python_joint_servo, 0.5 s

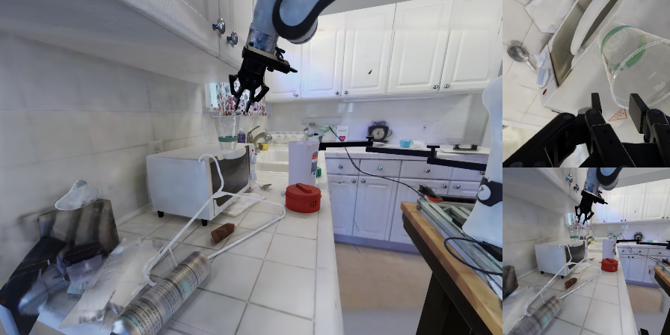R joints -2 5 -3 -111 -9 141 59, 681 -75 344, 39 -14 -91, 79 56 26, 34. Camera 420 592 309, 32 -92 -24, -95 -32 -2
arm.servo_j([-0.039, 0.094, -0.048, -1.944, -0.162, 2.468, 1.033])
arm.gripper.move(0.034)

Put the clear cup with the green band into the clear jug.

arm.servo_j([-0.035, 0.118, -0.049, -1.957, -0.170, 2.502, 1.045])
